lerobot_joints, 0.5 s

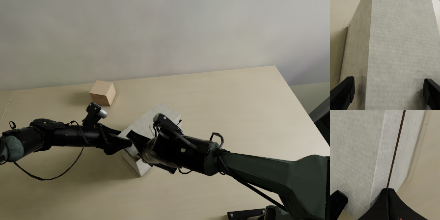R joints 57 95 -63 -9 42 103, 225 3 178, 32 26 -91, -57 -71 -41, 0. L joints -11 94 -45 -74 49 81, 287 78 173, 18 -77 -61, -68 -54 49, 78. Camera 4 -34 723, 57 -5 -82, -9 -100 0
{"right_j1.pos": 57.3, "right_j2.pos": 95.1, "right_j3.pos": -63.4, "right_j4.pos": -9.2, "right_j5.pos": 41.9, "right_j6.pos": 103.2, "right_grip.pos": 0, "left_j1.pos": -11.5, "left_j2.pos": 94.5, "left_j3.pos": -45.1, "left_j4.pos": -73.9, "left_j5.pos": 48.9, "left_j6.pos": 80.6, "left_grip.pos": 79}

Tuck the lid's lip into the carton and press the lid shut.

{"right_j1.pos": 56.4, "right_j2.pos": 95.8, "right_j3.pos": -65.7, "right_j4.pos": -9.7, "right_j5.pos": 39.5, "right_j6.pos": 102.5, "right_grip.pos": 0, "left_j1.pos": -12.2, "left_j2.pos": 94.6, "left_j3.pos": -44.4, "left_j4.pos": -70.7, "left_j5.pos": 46.5, "left_j6.pos": 80.3, "left_grip.pos": 78}
